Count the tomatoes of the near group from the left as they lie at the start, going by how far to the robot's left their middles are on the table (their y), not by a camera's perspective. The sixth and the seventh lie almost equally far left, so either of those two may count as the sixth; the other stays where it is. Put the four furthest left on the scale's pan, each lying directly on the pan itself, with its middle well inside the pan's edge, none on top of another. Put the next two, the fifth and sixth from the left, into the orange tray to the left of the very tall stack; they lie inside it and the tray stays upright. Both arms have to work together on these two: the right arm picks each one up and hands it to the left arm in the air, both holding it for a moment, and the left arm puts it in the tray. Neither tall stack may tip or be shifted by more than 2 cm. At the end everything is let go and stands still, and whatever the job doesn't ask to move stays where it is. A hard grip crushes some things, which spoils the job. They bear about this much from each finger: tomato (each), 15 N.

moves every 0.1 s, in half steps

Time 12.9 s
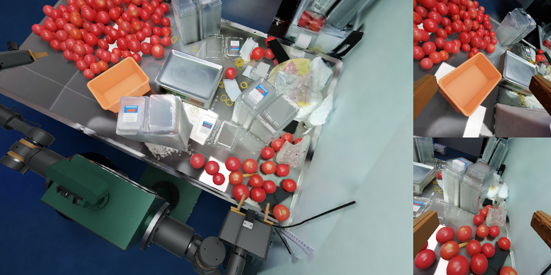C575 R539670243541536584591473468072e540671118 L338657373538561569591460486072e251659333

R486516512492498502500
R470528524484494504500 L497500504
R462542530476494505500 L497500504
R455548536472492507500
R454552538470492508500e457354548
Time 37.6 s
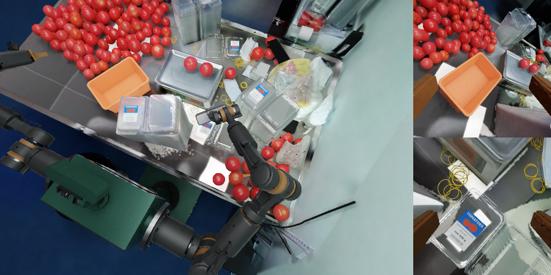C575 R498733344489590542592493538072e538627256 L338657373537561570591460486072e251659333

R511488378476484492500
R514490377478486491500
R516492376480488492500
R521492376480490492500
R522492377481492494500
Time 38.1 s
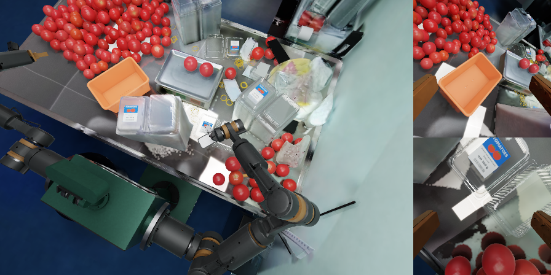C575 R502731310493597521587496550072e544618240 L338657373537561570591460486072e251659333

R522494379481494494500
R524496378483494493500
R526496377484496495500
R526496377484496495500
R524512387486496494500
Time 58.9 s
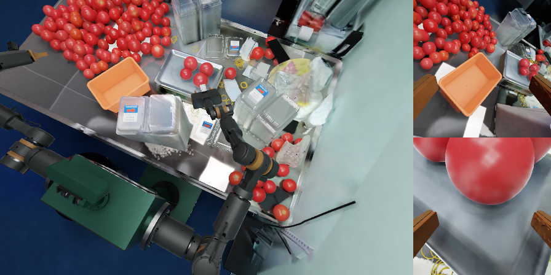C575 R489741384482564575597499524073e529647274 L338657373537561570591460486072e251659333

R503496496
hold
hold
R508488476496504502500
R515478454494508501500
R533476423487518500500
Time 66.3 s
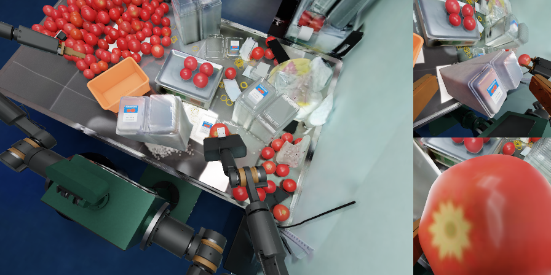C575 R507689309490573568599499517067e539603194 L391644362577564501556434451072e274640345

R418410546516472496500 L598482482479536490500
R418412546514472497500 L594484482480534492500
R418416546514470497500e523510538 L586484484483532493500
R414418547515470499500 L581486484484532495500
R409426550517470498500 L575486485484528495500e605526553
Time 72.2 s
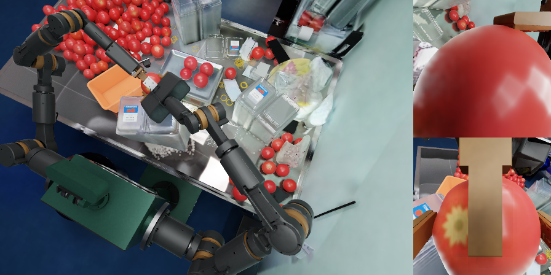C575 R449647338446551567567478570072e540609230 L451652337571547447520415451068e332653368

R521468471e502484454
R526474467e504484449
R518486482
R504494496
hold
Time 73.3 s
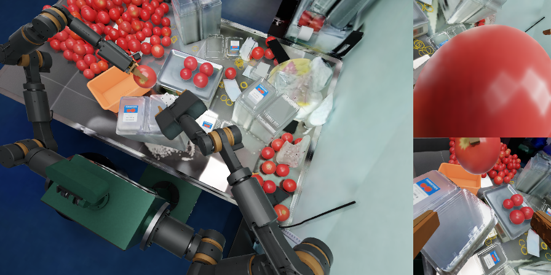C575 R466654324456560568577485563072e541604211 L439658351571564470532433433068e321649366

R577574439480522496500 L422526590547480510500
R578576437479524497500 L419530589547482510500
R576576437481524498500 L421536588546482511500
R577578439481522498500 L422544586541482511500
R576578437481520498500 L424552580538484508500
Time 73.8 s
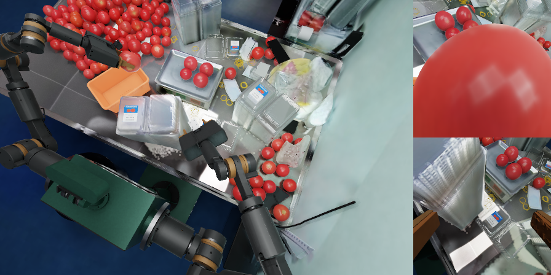C575 R487675307472573563588493547072e542604195 L419669375566574511549469418068e302647363

R574578438483520497500 L427562572532486506500
R573580439483520497500 L427572570529488508500
R573582439484520499500 L433582563523490506500
R573582439484518499500 L436588556518490504500
R572582442484518499500 L440596550513492504500
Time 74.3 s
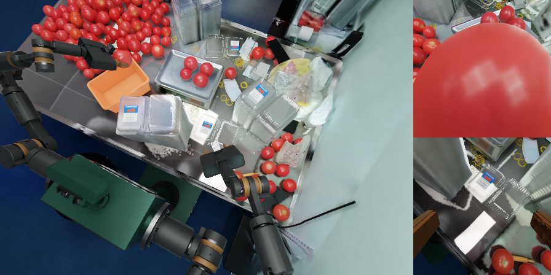C575 R507697291484583554595498531072e543606185 L401689392560572535558492419068e285660362

R572582442484520499500 L444602546511496504500
R573582439481520498500 L445606543506496504500
R573582439481518498500 L445608541505496502500
R571582440484518499500 L449602537505496502500
R570582438484520499500 L452598533505496502500
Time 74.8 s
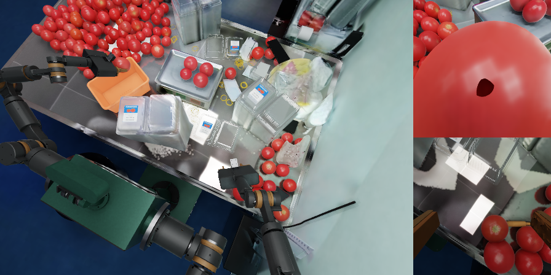C575 R526720275494591542599500514072e546608184 L388715403558570543561498421068e272676359

R557590449486516498500 L463578525504498503500
R547596459488512499500 L471558519502498504500
R526600471492506502500 L485528510
R509598487 L495508503
R500582491
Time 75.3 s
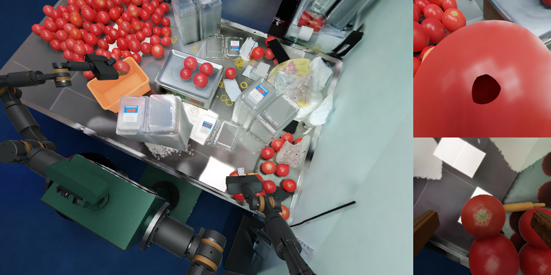C575 R535744268497593538600500507072e550611200 L383725406556570544562500421068e268682356

R498564492e501512596
R498534496e496506555
R499510498
hold
hold
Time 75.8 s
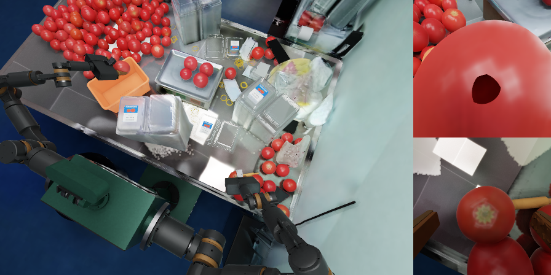C575 R534750267497593536600501507072e551613212 L383725406556570544561500421068e268682356

hold
R502518499e485500541 L500522500
R504536498e481506574 L500544500
R504544494 L499568498
R504544494 L499580498
R502538495 L498586496
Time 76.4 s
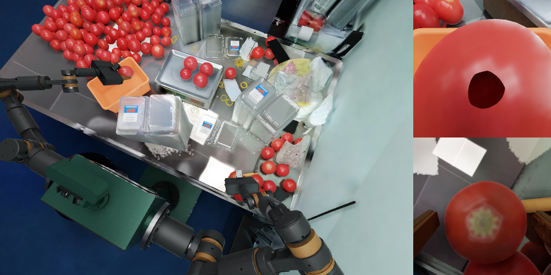C575 R535758267496593537600501507072e547615227 L384736406557569545561501421068e268687356

R500530496 L496588497
R501526497e504522534 L496586497
R501526497e508522530 L498584496
R499514498 L499568498
R499504498 L498552496
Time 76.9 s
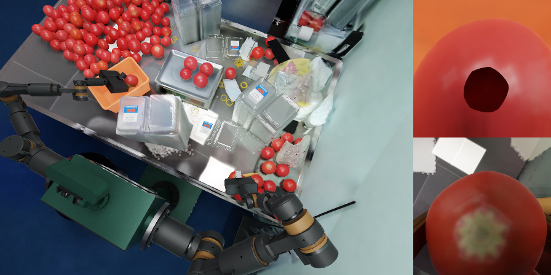C575 R535764267497593537600501507072e547620236 L383758406556570545561501421068e268696355

L499536498
L499530498
R500500500499502498495 L500516500
R500500500499502498495 L500504500
R500500500500500500495e506502495
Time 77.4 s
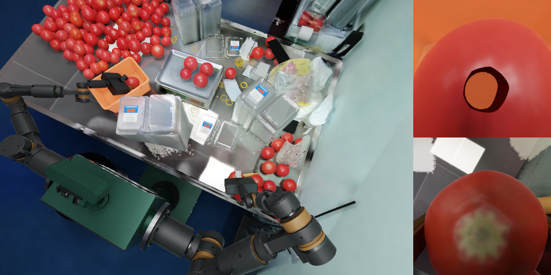C575 R535764267497593537600500507069e546620237 L383763406556570544561501421068e268698355

R500500500500500500495e508502494
R500500500500500500495
R500500500500500500495
R500500500500500500508
hold
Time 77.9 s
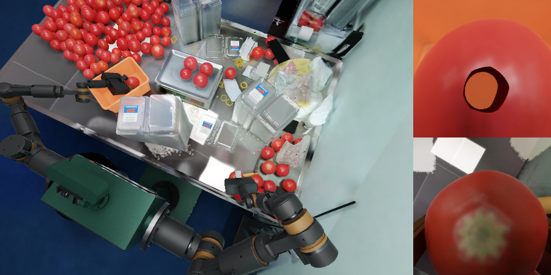C575 R535764267497593537600500507067e547620237 L383763406556570544561501421068e268698355

hold
hold
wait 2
L500500500500500500514
hold
hold
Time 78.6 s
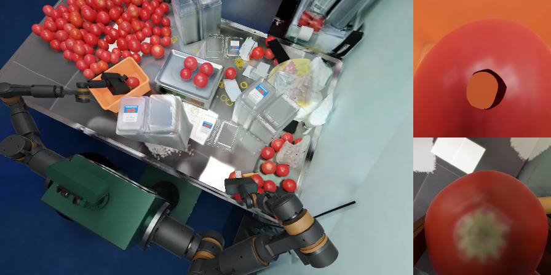C575 R535764267497593537600500507067e547620236 L383763406556570544562501421071e268698355

hold
hold
hold
R500478500 L499510498
R500458500 L499518498
R501432506 L496522497
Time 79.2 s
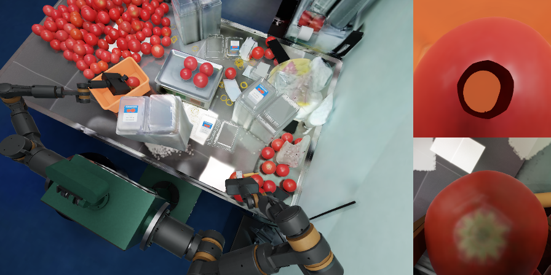C575 R536758266498594535600500507067e548616226 L383763407557569545561501421072e268699355

R499414507 L496522497
R495406521512494501500 L498520496
R490406530517488503500 L499518498
R489426528514490502500 L499512498
R491446527513492503500 L499508498
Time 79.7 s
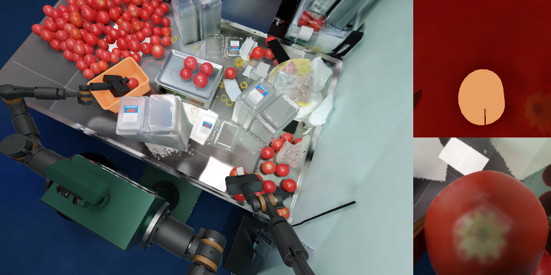C575 R533738270494591542599500514067e557616190 L383768406556569545561501421072e268701354

R496474513505494502500
R498492505
L489488492
L476478483
L471470479
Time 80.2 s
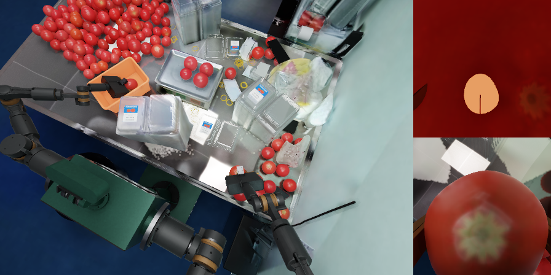C575 R533736271493590543599500516067e559618187 L380766403556570544561500421072e265700353

L469466478
L471468479
L475472481
L487484491
L496494500
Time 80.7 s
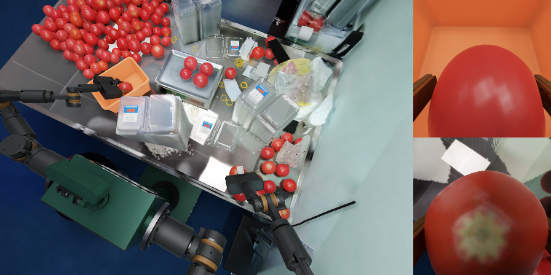C575 R533736271493590543599500516067e559618187 L375759398557569544561500421072e259697347

hold
hold
hold
R488482513502498499500 L492480493
R477464525504496500500 L484458486
R460442540509492500500 L487420491
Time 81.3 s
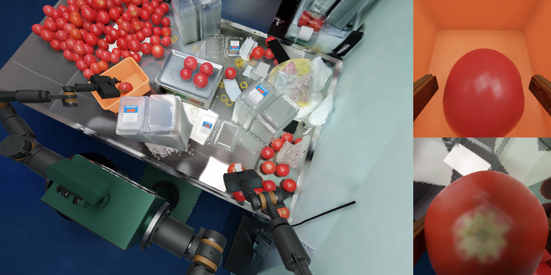C575 R529730275491589545598500518067e557616187 L373753397556570544561500421072e257695346

R447426551509490500500 L495394498
R442416558510488502500 L503376501
R439412562512486501500 L504370498
R437412563512488501500 L521372485496504496500
R436412561512488501500 L538376472490506494500
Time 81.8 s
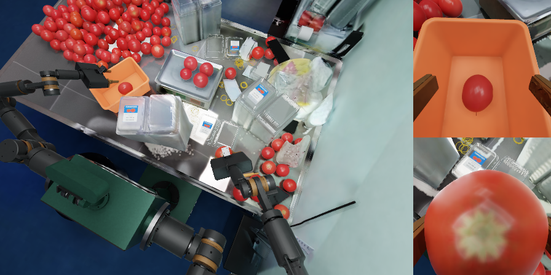C575 R515710289486585551596500527067e554612189 L373726395557571542561497421072e257687347

R439412562512486501500 L553386462486506494500
R439412562512488501500 L564396454484508495500
R437412563512488501500 L569398450481510494500e555426538
R436412561511488499500 L568400448481510494500e555422530
R436412561512488501500 L565400452481510494500
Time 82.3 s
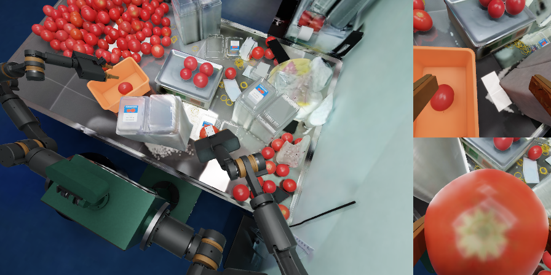C575 R497684307479578558592497539067e548608198 L390697381563574522554479418072e272669357

R436412561512486501500 L567400451479510493500
R433416563512486501500 L567402451474510493500
R427418563514484502500 L567402451472512494500
R421426562516482501500 L566402454471514492500
R417432562519480502500 L565400452469514491500
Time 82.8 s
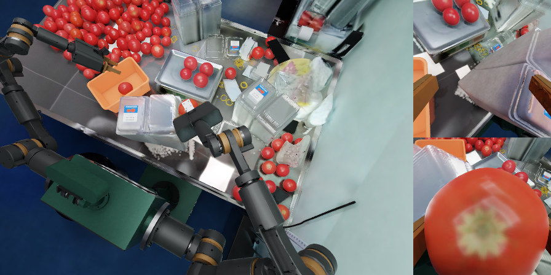C575 R480664322470571564586492550067e543605210 L406673369569573499544456422072e288655362

R410442563521476503500 L562406458467514492500
R406448563521474503500 L557412462464514491500
R403462557521472503500 L555418466464516491500
R405472552524472504500 L551420468464516491500
R425484537519478502500 L555422466462514492500
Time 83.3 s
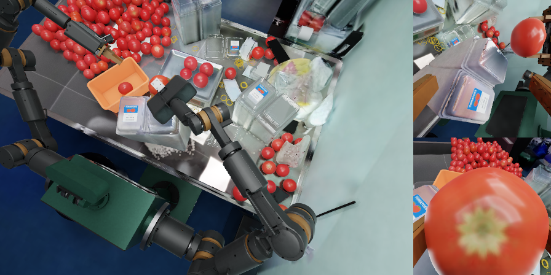C575 R453651339451555568571481568067e540609229 L421647358572559463529427438072e309648365

R445490528514484502500e487510540 L556424465462514492500
R471496514507492501500e487500515 L565460456472512494500
R495502503 L575494449481508494500
L561516456492504497500e549530513
L544526467e538532513
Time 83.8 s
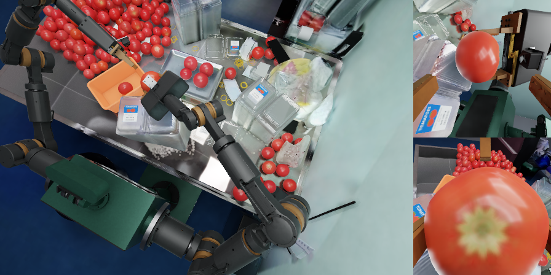C575 R448651341447552567567477570067e538610234 L437641348571547448520415451072e325649367

L521516480
L505506493
hold
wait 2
L513512496
L526524489
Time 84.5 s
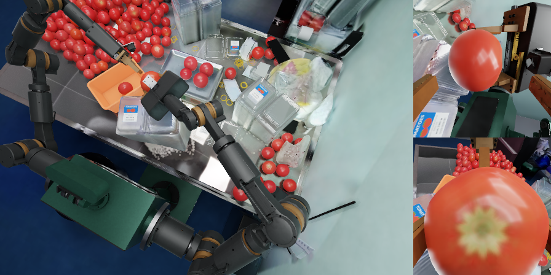C575 R448651341447552567567477570067e538610234 L441644345571547448520415451072e328652367

L530528485
L531530482
L525524483
L521518485e520516504
L520514486e519514502
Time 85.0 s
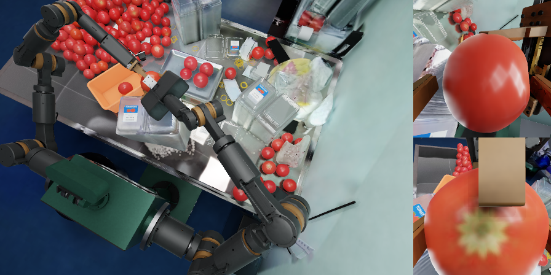C575 R448651341447552567567477570067e538610234 L448650341571547448520416451072e332654368

L521514483
L511508490498502501495
L503502496498502501495
L500500500500500500495
L500502500502500499495
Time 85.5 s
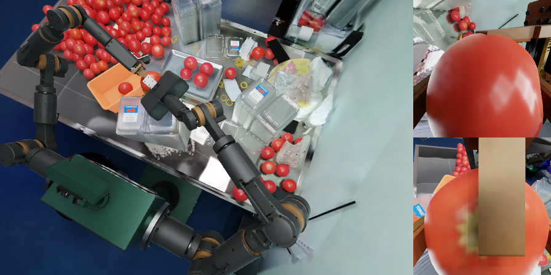C575 R448651341447552567567477570067e538610234 L450651340571547447520415451066e334655368

L500500500500500500495
L500500500500500500495
L500500500500500500495
L500500500500500500495
L501500502500500500495
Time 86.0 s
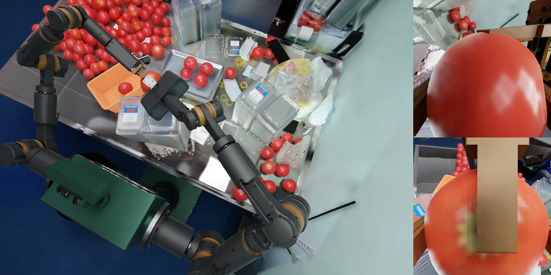C575 R448651341447552567567477570067e538610234 L450651340571547447520415451060e334655368

L500500500500500500495
L500500500500500500495
L500500500500500500508
hold
hold
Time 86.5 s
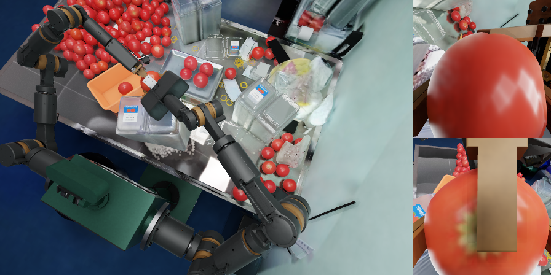C575 R448651341447552567567477570067e538610234 L450651340571547447520415451059e334655368

hold
hold
R500500500500500500514
R500500500500500500505
hold
hold
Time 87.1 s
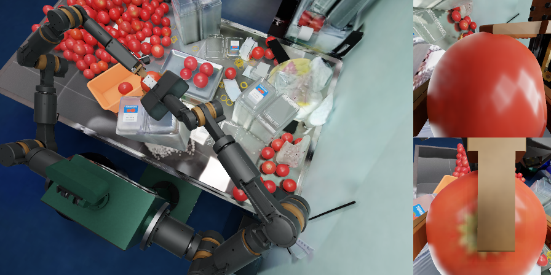C575 R448651341447552567567477570071e538610234 L450652340570548447521415451059e334655368

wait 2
R502490495
R505478488
R511468481
R515466477
R521470471
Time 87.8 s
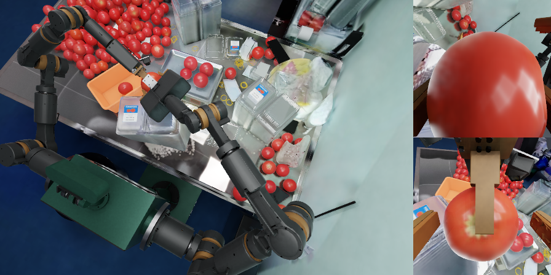C575 R450645338447551568568477570071e539609230 L450652339570548447521415451059e334655368

R527472469e506484450
R517484480e500486464
R506496495
hold
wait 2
R521500485496506502500 L474506506505500506500
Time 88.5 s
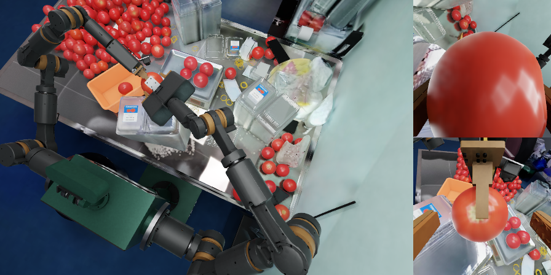C575 R454641333447551568568478569071e541606221 L449652339570549447521416450059e333655368

R540502469495512503500 L451512513508500512500
R556498454493518504500 L419516527513498518500
R565498443491520504500 L395524532519498524500
R571496440493520504500 L384524536522498527500
R572498442493522504500e498492403 L380526537522500527500
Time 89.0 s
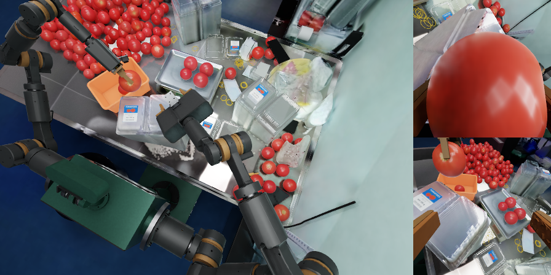C575 R470641320457555572580486558071e543604202 L424659347557570457538431438059e320650367

R570498443491522504500e493496405 L378530538521500528500
R569498441491522504500 L381532539521498528500
R558498451495518503500 L386540541521498528500
R547496461495514503500 L390550544520498526500
R525498479496508502500 L397564545519500524500
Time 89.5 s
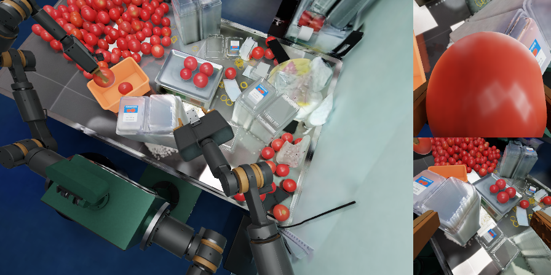C575 R485641308467559574589492545071e542605184 L393671358536589473553456427059e305649365

R506498495 L402572546519500524500
L411582546518500522500
L420590546515500521500
L430600548514498520500
L436604547513498518500
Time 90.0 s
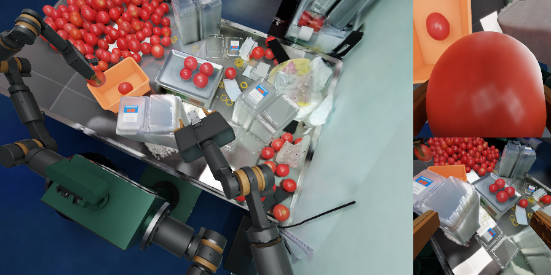C575 R486641307468559574589492545071e542605182 L372694371517598488560480422059e293659365

L438606546512500519500
L440608546512500519500
L442610545511500517500
L444608544511500517500
L462606528506500513500e475536495
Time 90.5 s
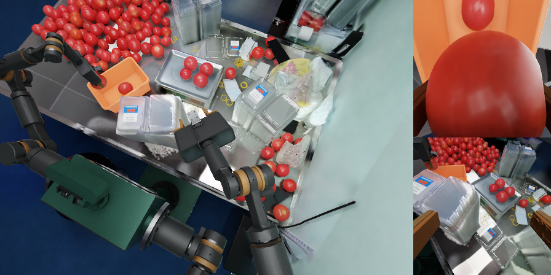C575 R486641307468559574589492545071e542605182 L357723383502600499561498421059e285672365

L479604513503500505500e479534495
L488598504
L493594499
L496594497
L496596497
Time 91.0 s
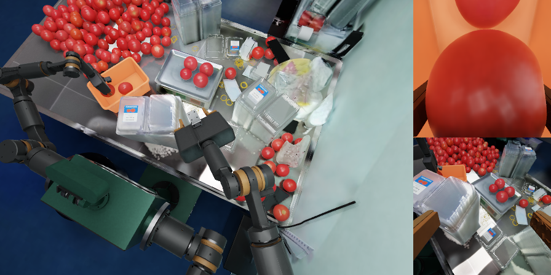C575 R486641307468559574589492545071e542605182 L356748384501600501561500421059e281681364

L496580497
L496562497
L498544496
L498534496
L500518500
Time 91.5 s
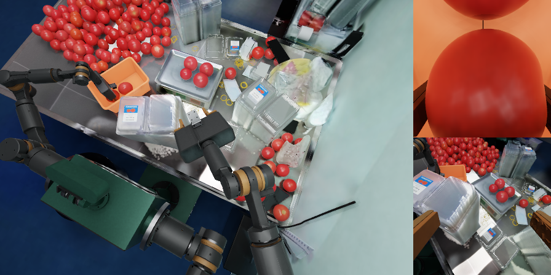C575 R486641307468559574589492545071e542605182 L355762384501600500561499421059e281687364

L500506500
hold
hold
L500500500500500500514
L500500500500500500513
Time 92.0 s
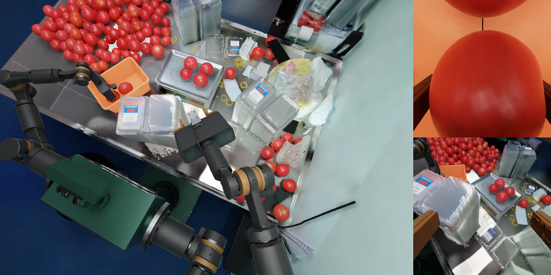C575 R486641307468559574589492545071e542605182 L355762384501600500561499421068e281687364

L500500500500500500506
hold
hold
hold
L499472498
L500444500
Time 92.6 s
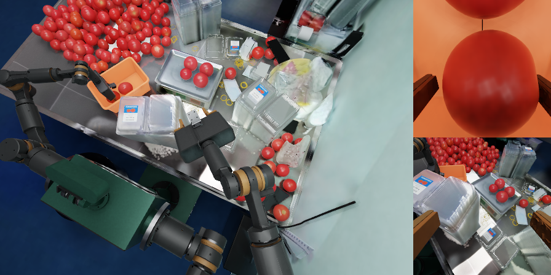C575 R486641307468559574589492545071e542605182 L355758384501600500561499421072e281685364

L502408504
L502384504
L504374503
L504374503
L504402504
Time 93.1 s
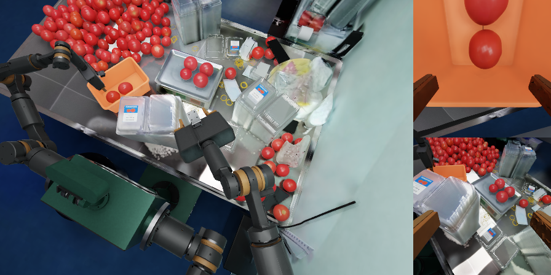C575 R486641307468559574589492545071e542605182 L355729384501600500562499421072e282674364

L504428504
L501466502
L501490502
hold
hold
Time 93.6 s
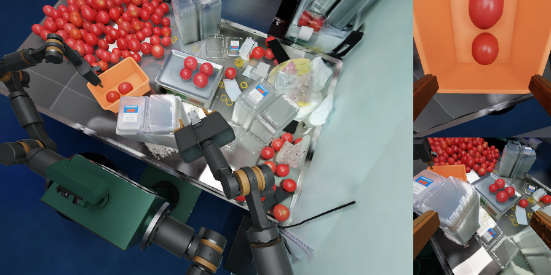C575 R486641307468559574589492545071e542605182 L355722384501600501562500421072e283670364

hold
hold
hold
hold
hold
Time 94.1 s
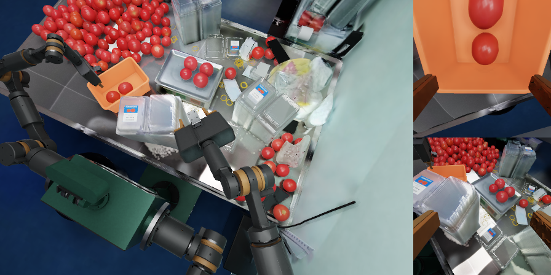C575 R486641307468559574589492545071e542605182 L355722384501600501562500421072e283670364

hold
hold
hold
hold
hold
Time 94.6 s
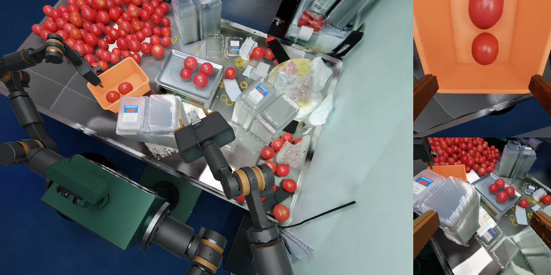C575 R486641307468559574589492545071e542605182 L355722384501600501562500421072e283670364

done
